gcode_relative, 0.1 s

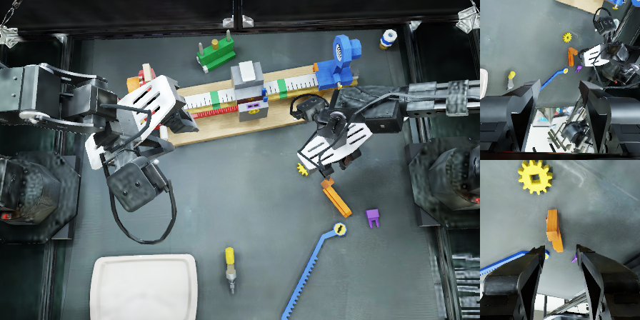R 23 -192 83, -25 -13 -96, 47 -89 0, 33. L 16 94 351, 5 -51 -86, 38 -78 49, 43. Camera -171 13 885, 27 -1 -96, -3 -100 0

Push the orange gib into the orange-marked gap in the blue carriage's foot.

T1 G91 G1 X1.2 Y0.2 Z0.3 A-0.1 B-0.2 C0.2 S33.6
T2 G91 G1 X0.0 Y0.0 Z0.0 A0.0 B0.0 C0.0 S44.0
